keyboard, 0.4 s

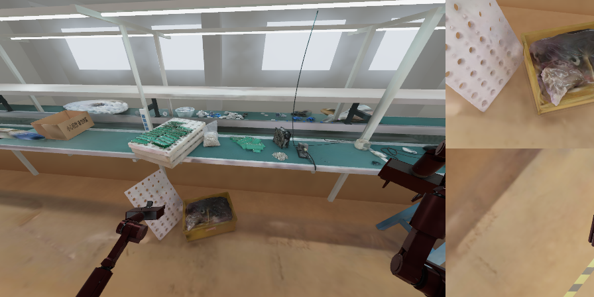R 737 473 423, 40 88 27, 55 1 -84, 79. L -413 766 567, -1 63 78, 100 -2 3, 92. Base. Head 0 30. Camera 650, 0 52 85, 100 0 0

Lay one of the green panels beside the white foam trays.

R> x1 B 20 2 2.1
